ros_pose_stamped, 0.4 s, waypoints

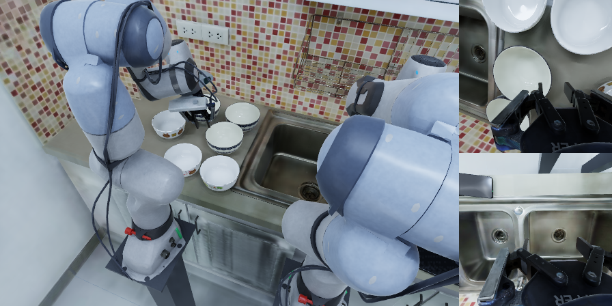R 342 -321 221, 0 0 -100, 0 100 0, 88. L 428 284 117, 6 -20 -98, -25 95 -21, 45. Camera -364 -148 903, 64 26 -73, 37 -93 -1
right_pose: {position: {x: 0.3416, y: -0.3206, z: 0.2213}, orientation: {x: -0.002, y: 1.000, z: 0.002, w: 0.001}}
right_gripper: {position: 0.0879}
left_pose: {position: {x: 0.4278, y: 0.2844, z: 0.1167}, orientation: {x: -0.128, y: 0.986, z: -0.102, w: 0.017}}
left_gripper: {position: 0.0450}

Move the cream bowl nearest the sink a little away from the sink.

right_pose: {position: {x: 0.3185, y: -0.3676, z: 0.1873}, orientation: {x: -0.135, y: 0.990, z: -0.002, w: -0.034}}
left_pose: {position: {x: 0.4290, y: 0.2775, z: 0.0762}, orientation: {x: -0.133, y: 0.986, z: -0.103, w: 0.014}}
left_gripper: {position: 0.0446}
